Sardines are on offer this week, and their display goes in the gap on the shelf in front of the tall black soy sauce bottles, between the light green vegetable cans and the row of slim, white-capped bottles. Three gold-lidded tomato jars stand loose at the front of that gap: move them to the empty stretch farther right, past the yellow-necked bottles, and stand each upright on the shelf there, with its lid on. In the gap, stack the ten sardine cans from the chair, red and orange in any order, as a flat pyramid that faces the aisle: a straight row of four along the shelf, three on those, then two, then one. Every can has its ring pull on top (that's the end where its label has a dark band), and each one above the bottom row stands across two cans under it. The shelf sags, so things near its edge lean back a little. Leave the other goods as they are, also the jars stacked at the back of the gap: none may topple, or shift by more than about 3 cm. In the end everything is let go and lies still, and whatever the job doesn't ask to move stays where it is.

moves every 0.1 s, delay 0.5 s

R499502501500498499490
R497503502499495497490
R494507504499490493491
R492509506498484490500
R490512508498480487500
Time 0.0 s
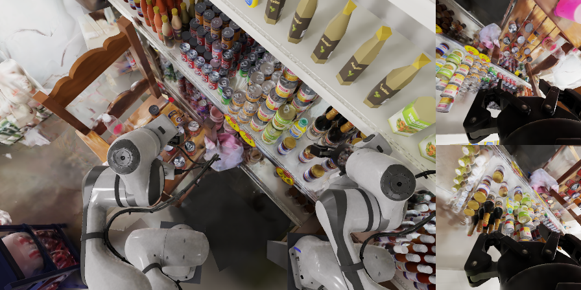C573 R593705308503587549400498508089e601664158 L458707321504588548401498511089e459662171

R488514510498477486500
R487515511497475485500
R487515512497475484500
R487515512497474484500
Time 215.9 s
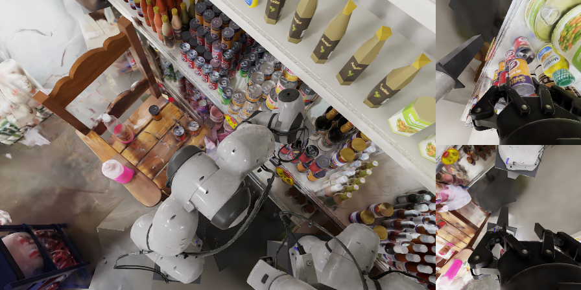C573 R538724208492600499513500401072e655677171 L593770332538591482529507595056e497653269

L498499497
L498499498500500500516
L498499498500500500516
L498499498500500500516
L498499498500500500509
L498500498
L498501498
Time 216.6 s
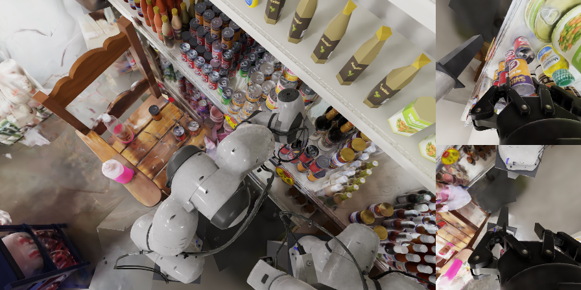C573 R538724208492600499513500401072e655677171 L593770332538591482529507595056e496653269

L499502498
hold
hold
hold
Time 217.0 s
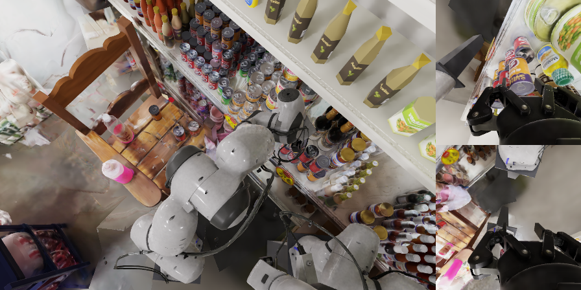C573 R538724208492600499513500401072e655677171 L593769332538591482529506595072e496653268

hold
L498492502
L496484502
L490470504
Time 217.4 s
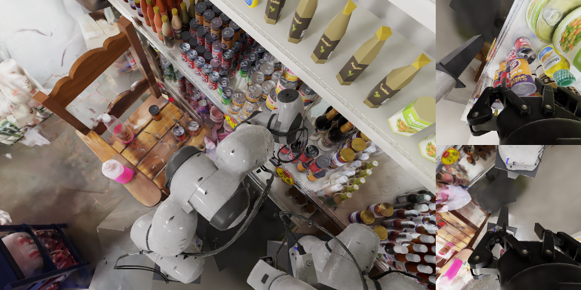C573 R538724208492600499513500401072e655677171 L592769331538591482529507595072e496653268

L484458504500499501500
L470463504500494501500
L459472503500489502500
L450483500500487502500
L446492498500485502500
L446495499501483501500
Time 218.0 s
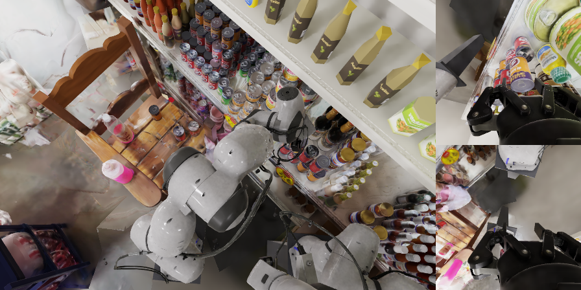C573 R538724208492600499513500401072e655677171 L591763332539590482529506595072e493650266

L446497500502482501500
L459498499502485501500
L460497499502485501500
L459496500502484500500
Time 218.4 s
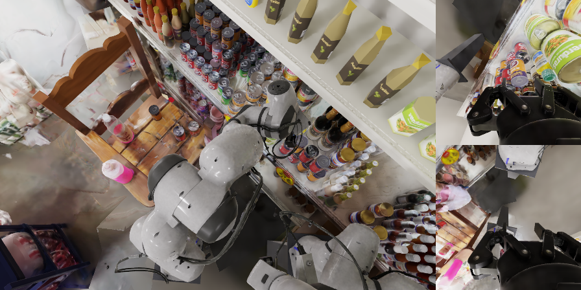C573 R538724208492600499513500401072e655677171 L580755334540591485519507598072e487645260

L454496502503483500500
L462496502503486500500
L460495502502486500500
L459494502502485500500
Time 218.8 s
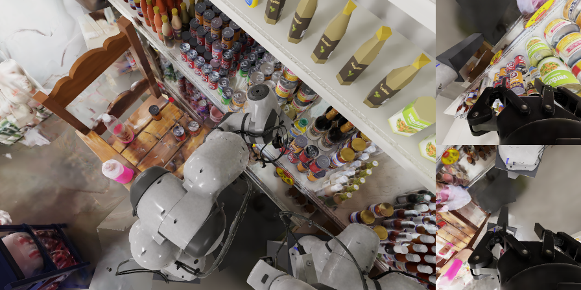C573 R538724208492600499513500401072e655677171 L566755333541591492504507600072e480641252

L454494503502483500500
L463495502502486500500
L462494502502486500500
L461494502503485500500
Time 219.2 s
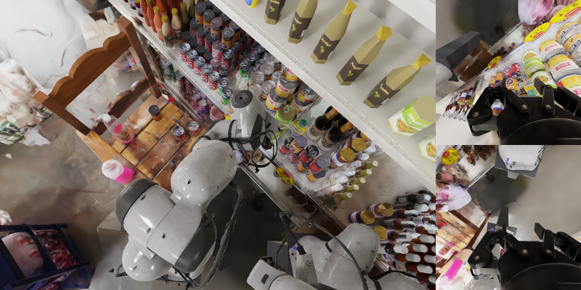C573 R538724208492600499513500401072e655677171 L555755334541591498492506599072e476639246

L456494503503483500500
L464494502502486500500
L463493502502486500500
L461493503502485500500
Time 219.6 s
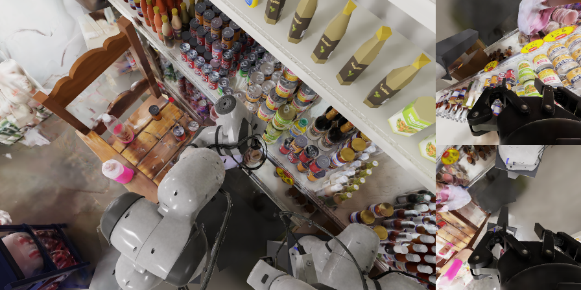C573 R538724208492600499513500401072e655677171 L543754334541591504478506597072e471637240

L455493505503483500500
L463494504503487501500
L461495505503486501500
L460496507502485501500
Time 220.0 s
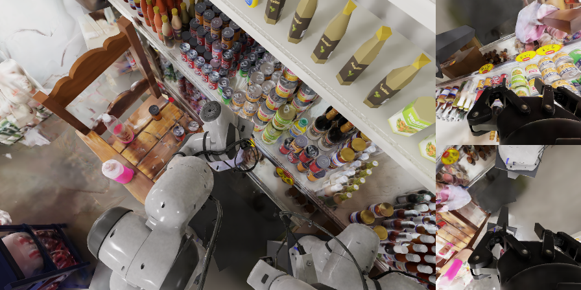C573 R538724208492600499513500401072e655677171 L530754334539591511463505593072e466636233

L454498509502484502500
L463498508502488502500
L462500511503487502500
L461502513503486502500
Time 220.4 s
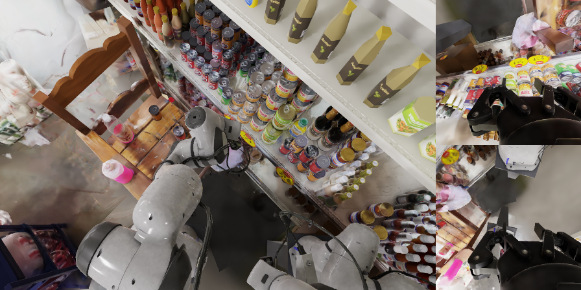C573 R538724208492600499513500401072e655677171 L519753334538591517451505587072e463636228

L456504516503484502500
L465503513502488502500e503500500
L465504516502487502500e505499506
L465506519502486502500
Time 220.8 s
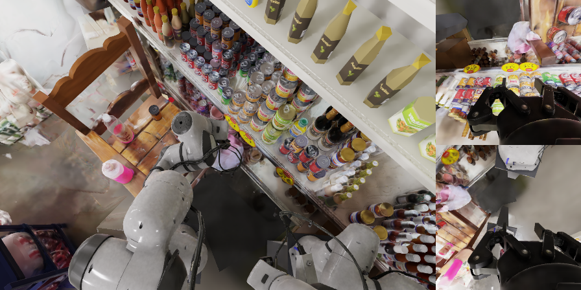C573 R538724208492600499513500401072e655677171 L507754335536591522439505579072e461636224

L462510523502484502500
L471510520501487501500
L471514524501487501500
L470517528501486501500
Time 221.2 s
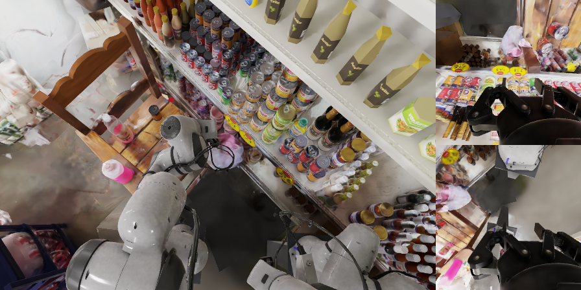C573 R538724208492600499513500401072e655677171 L494756338531591528427504569072e461637223

L465519532501484501500
L472516530501487501500
L472517533501487501500
L471519536501487501500
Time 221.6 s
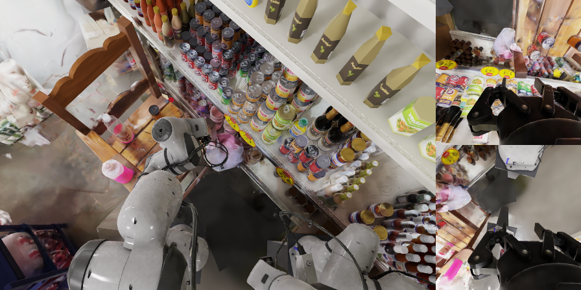C573 R538724208492600499513500401072e655677171 L485758341527591533419502559072e462636225

L467521540502486501500
L473519535502490502500
L472521536502490502500
L471522538501489503500
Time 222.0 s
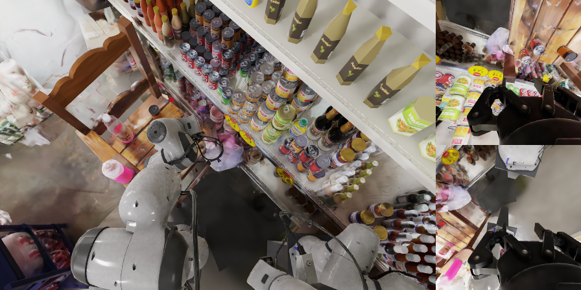C573 R538724208492600499513500401072e655677171 L476763345522590537412502547072e462636232

L467523541502488503500
L472519536501491503500
L470521537501491504500
L467522538502489504500
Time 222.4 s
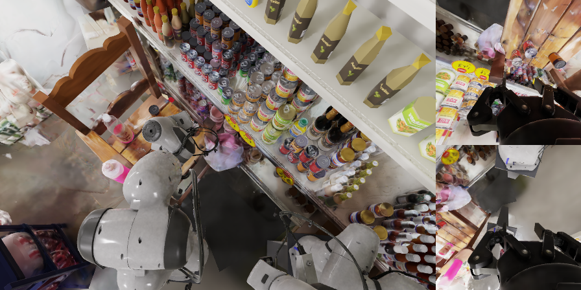C573 R538724208492600499513500401072e655677171 L466769352517590540405503532072e464637243

L462524540502487504500
L468521535502491504500
L467522536501491504500
L466523537501489504500
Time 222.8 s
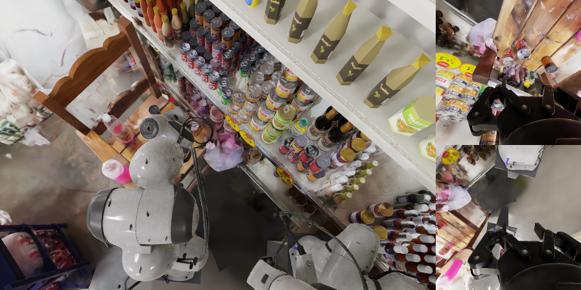C573 R538724208492600499513500401072e655677171 L459773357513590542402504521072e465639252

L462525540502487503500
L469521535501490503500
L468523535501490504500
L466524536501489504500
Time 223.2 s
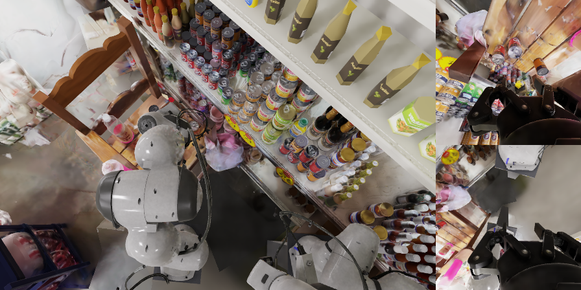C573 R538724208492600499513500401072e655677171 L451779363507590544400503509072e467643263

L462525538502486503500
L469522534502488503500
L468524534501488503500
L468527535501487503500
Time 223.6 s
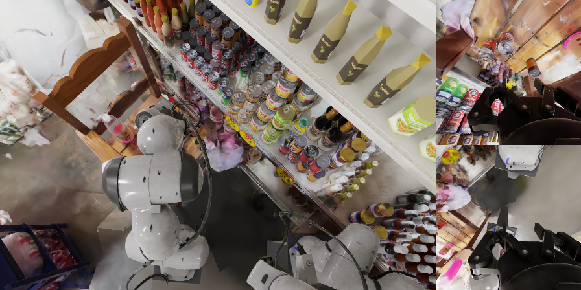C573 R538724208492600499513500401072e655677171 L442784370501590544400503497072e466648272

L466528536501486503500
L469525532501488503500
L475527527501492504500
L481527522501495504500
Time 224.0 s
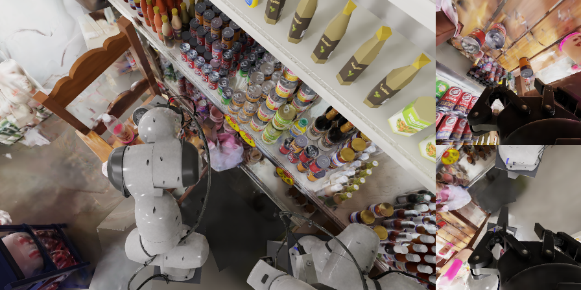C573 R538724208492600499513500401072e655677171 L433790376496589544401502486072e466654281

L486526518501496503500
L489524516501498503500
L491521515501500504500
L491517515501501504500
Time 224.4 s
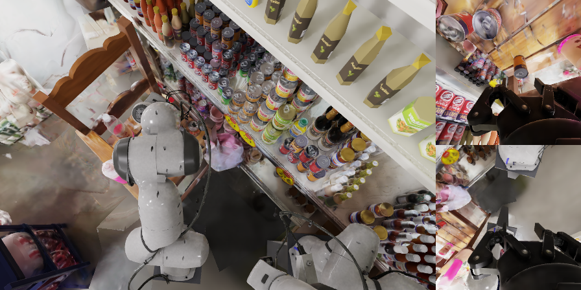C573 R538724208492600499513500401072e655677171 L426796382491589544404503473072e465660289

L492515514501501504500
L492514513501501504500
L492513512501501504500
L493513512501501504500
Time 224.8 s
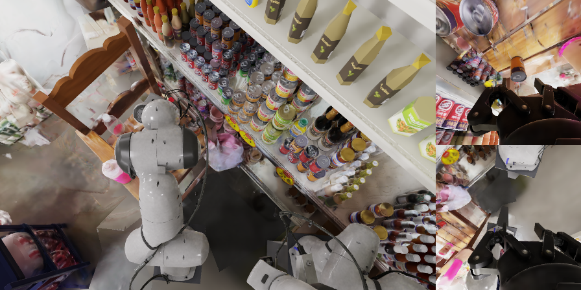C573 R538724208492600499513500401072e655677171 L423804384489590543405503468072e464666294

L493511511501501504500
L494508511500501504500
L494506510500501504500
L494504509500501503500
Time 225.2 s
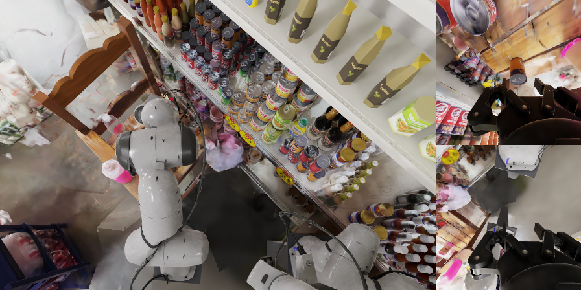C573 R538724208492600499513500401072e655677171 L422807385488589543405503468072e462669296

L494504509500501503500
L494504509500502503500
L495504508500502503500
L497504505
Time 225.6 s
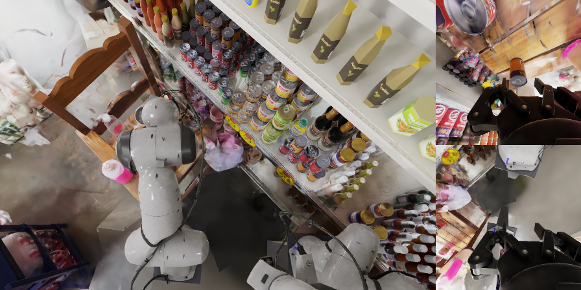C573 R538724208492600499513500401072e655677171 L422809385488589544406503467072e462671297

L499502503
hold
hold
hold
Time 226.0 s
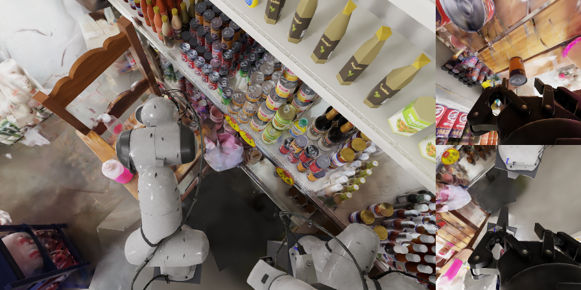C573 R538724208492600499513500401072e655677171 L421809386487589544406502467072e461672298

hold
hold
hold
hold
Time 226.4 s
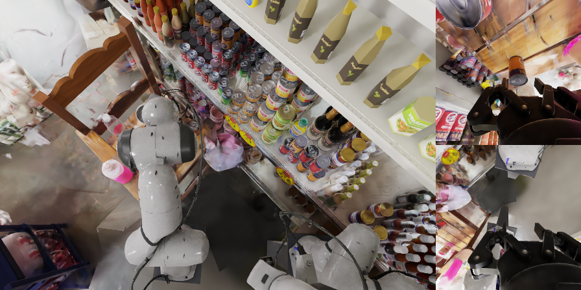C573 R538724208492600499513500401072e655677171 L420810388485589544405500468072e461674299

hold
hold
hold
L500507503
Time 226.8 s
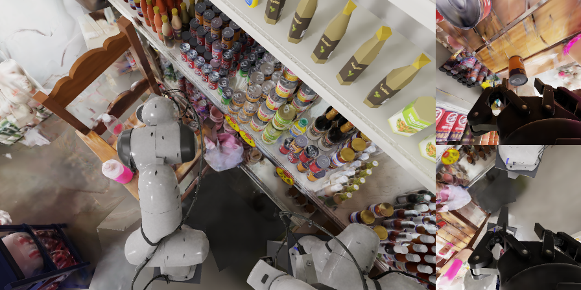C573 R538724208492600499513500401072e655677171 L420810388485589544405500468072e461674299

L499516508
L497524512
L496532516
L496534517
L496533517
L497525515
L498517512
L500510509
L500506507
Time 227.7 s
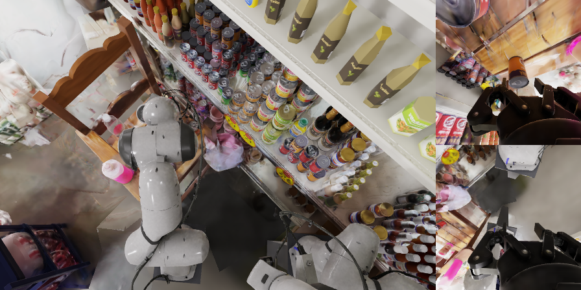C573 R538724208492600499513500401072e655677171 L420815390485589543405499469072e461678302

L501505505
L501505504
L501506503
L500505502
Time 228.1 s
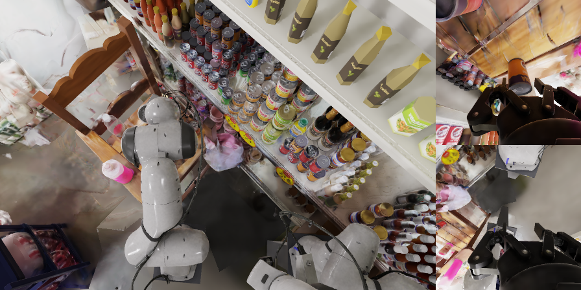C573 R538724208492600499513500401072e655677171 L419820392485589543405499469072e461683304

L500503501
hold
L499499500500500500460
L499498500500500500460
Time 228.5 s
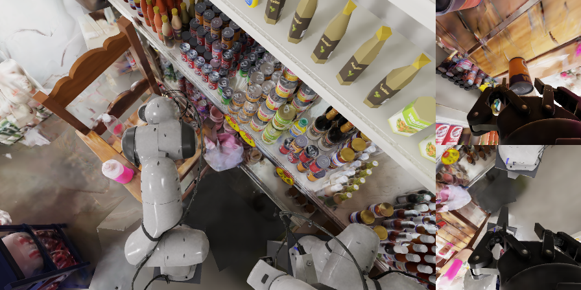C573 R538724208492600499513500401072e655677171 L419821393485589544405500468072e460684305

L499499500500500500460
L500499499500500500460
L500499499500500500460
L500499499500500500460
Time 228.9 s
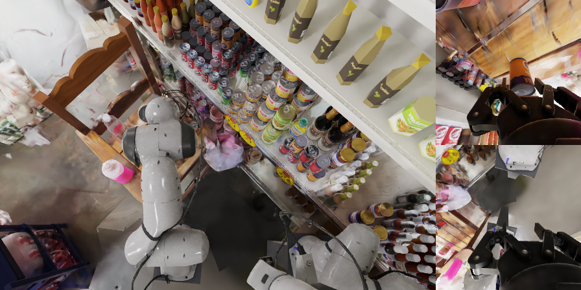C573 R538724208492600499513500401072e655677171 L419822393486589544405500468070e460685305

L500499499500500500460
hold
hold
hold
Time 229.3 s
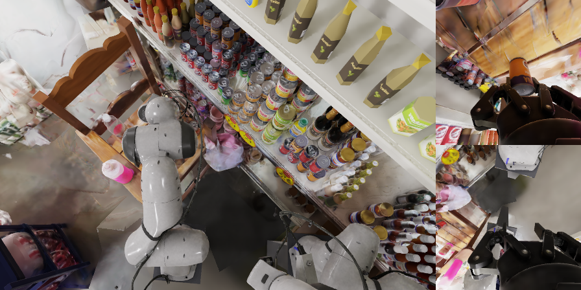C573 R538724208492600499513500401072e655677171 L419821394486589544405501468056e460685305

hold
L501489499
L501480499
L501459499
L502441498
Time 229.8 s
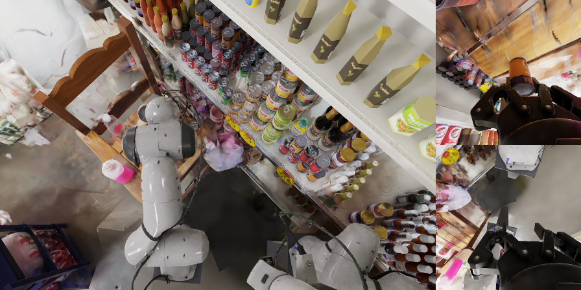C573 R538724208492600499513500401072e655677171 L419822394486589544405501468056e460685305

L505431496
L509429491
L511449488
L511470486498498498490
L509488487498498499490
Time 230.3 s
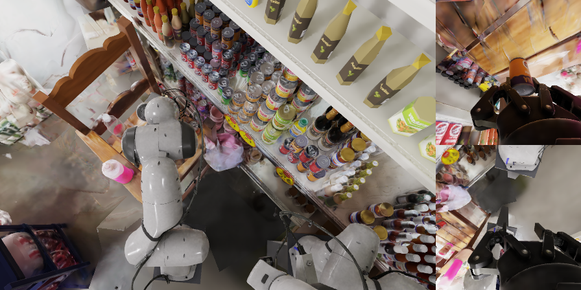C573 R538724208492600499513500401072e655677171 L417817395485588545405500469056e461682304

L507496490
L505498493
L504496496
L503494498
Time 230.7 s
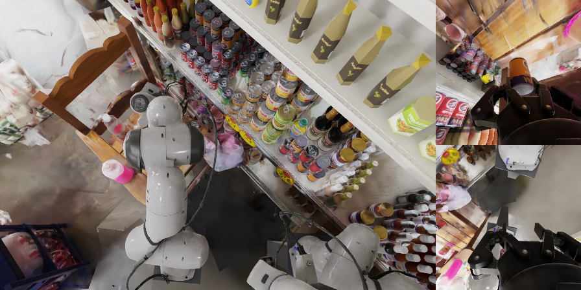C573 R538724208492600499513500401072e655677171 L417799396485588546405500469056e467672298

L502494499
L501495500
L500497500
hold
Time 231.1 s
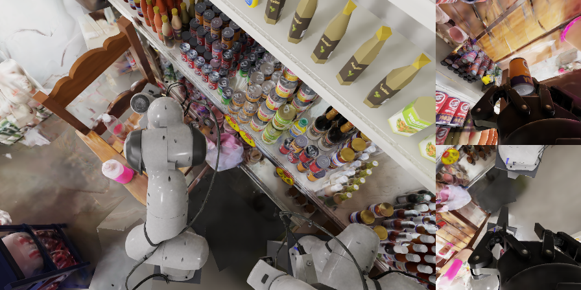C573 R538724208492600499513500401072e655677171 L418799394486589544405500469056e468669296

hold
hold
hold
hold
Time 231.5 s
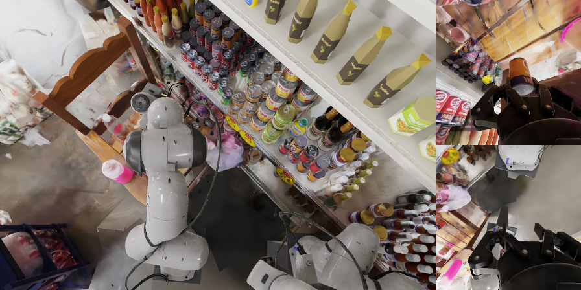C573 R538724208492600499513500401072e655677171 L419797393486589544405500468056e469668295

hold
hold
hold
hold
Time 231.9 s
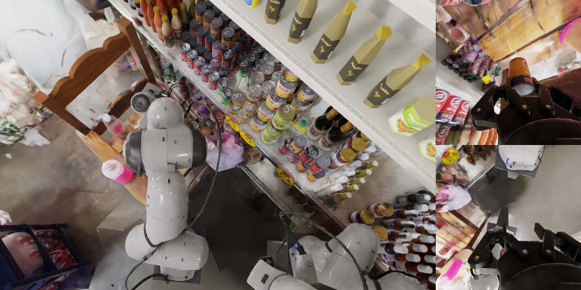C573 R538724208492600499513500401072e655677171 L419797393485589544405500468056e469667294

L510496495500503500490
L521490489499506500490
L532483482499509500490
L539476477499512500490
L543471474500514499490
L531476478500511499490
L530475476500511499490
L531475475500512500490
L536474473499513500490
L531478478499511500490
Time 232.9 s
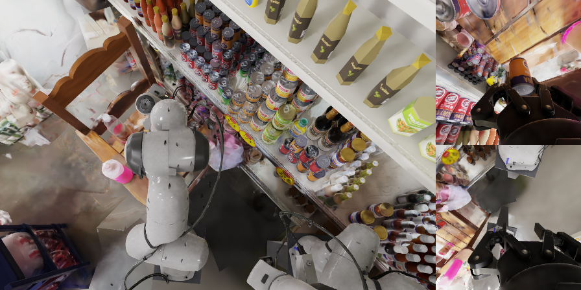C573 R538724208492600499513500401072e655677171 L427794390487589544404499474056e471664291

L532477477500511499490
L532476475500511499490
L535474473500512499490
L529477477500510500490
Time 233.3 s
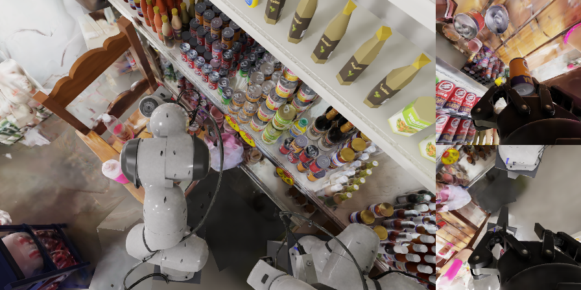C573 R538724208492600499513500401072e655677171 L436789385492589545402500483056e471657284

L530476477500510499490
L531475476499510499490
L535474474499511499490
L529478477499508498490
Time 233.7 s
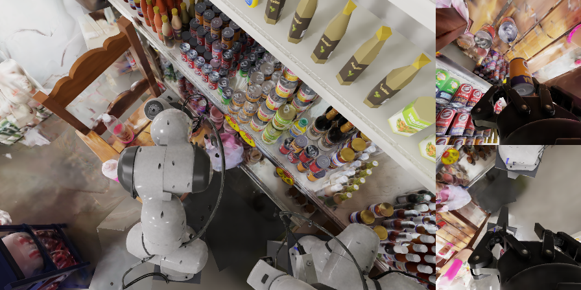C573 R538724208492600499513500401072e655677171 L445784380496589545400499492056e472651277

L531477475499508497490
L532476474499509497490
L536474473499510497490
L530478477499508497490
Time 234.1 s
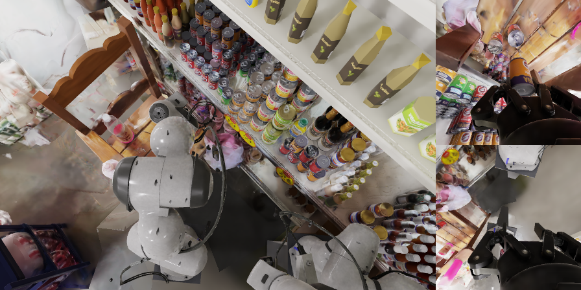C573 R538724208492600499513500401072e655677171 L456777374500590544400497505056e472646267

L531478475499508497490
L531477474498509497490
L535475472498510497490
L526478478498508497490
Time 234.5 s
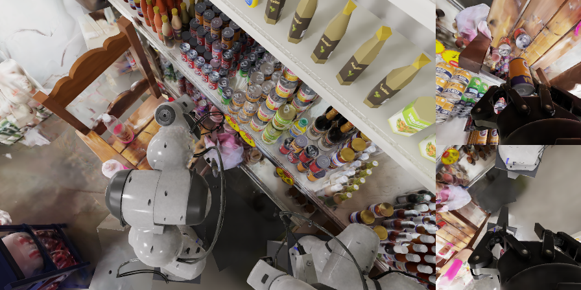C573 R538724208492600499513500401072e655677171 L464772369503590544401497512056e471642260

L528477478499508497490
L529476477499508498490
L533475475498510498490
L525479480498507499490
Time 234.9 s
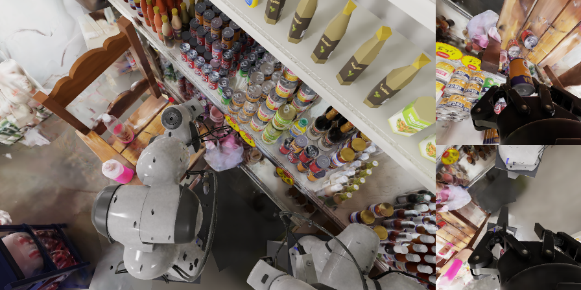C573 R538724208492600499513500401072e655677171 L474767364507590543402497522056e467639251

L525478480499507499490
L527479480499508500490
L532478478499509500490
L525482482498507500490
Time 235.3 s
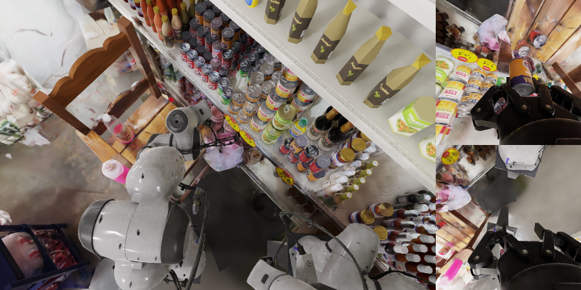C573 R538724208492600499513500401072e655677171 L484762358512590542405499531056e462637243

L526482483498507500490
L529483482498508500490
L535482481499509500490
L529485484499507500490
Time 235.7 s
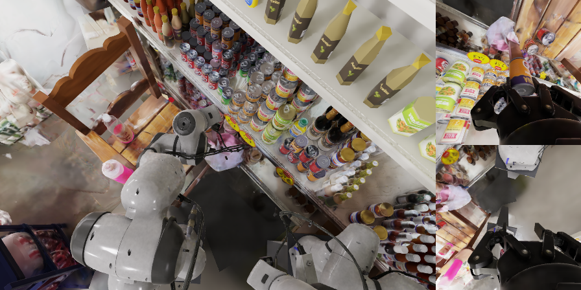C573 R538724208492600499513500401072e655677171 L494757352516590540408499539056e460636236

L531485483499507500490
L533486483498507500490
L539485482498508500490
L532487486498507500490
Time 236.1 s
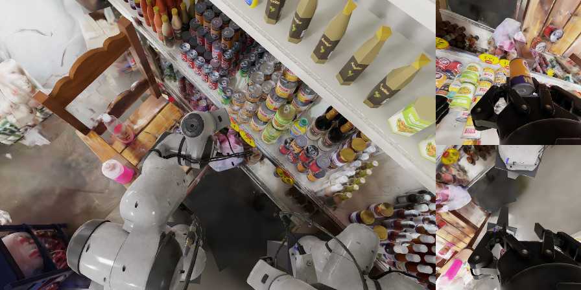C573 R538724208492600499513500401072e655677171 L503753348520590538412500547056e459636231

L534487487498507500490
L536486488498507500490
L542486487498507500490
L535487490498506499490
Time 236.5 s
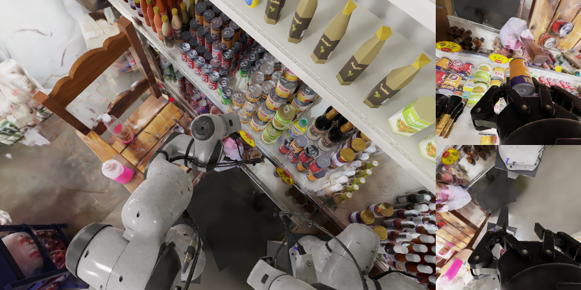C573 R538724208492600499513500401072e655677171 L513750343522590536416499554056e459636228

L537488490498506499490
L539488490497506499490
L545488489497507499490
L539490492497505499490
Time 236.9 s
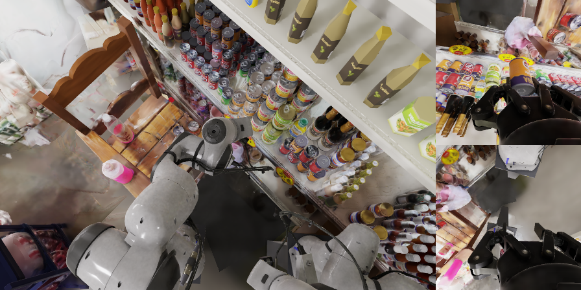C573 R538724208492600499513500401072e655677171 L525748337525591534421499561056e459636227

L541491492497506499490
L543493491496506500490
L548492490496507500490
L540493493496505499490
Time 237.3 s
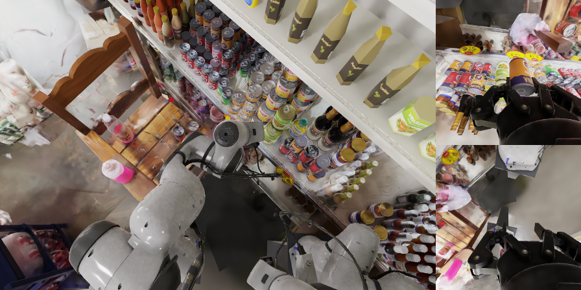C573 R538724208492600499513500401072e655677171 L534746334527591533425499566056e459636227

L542493492496506499490
L544493491496506499490
L549492489496508500490
L541493492496506500490
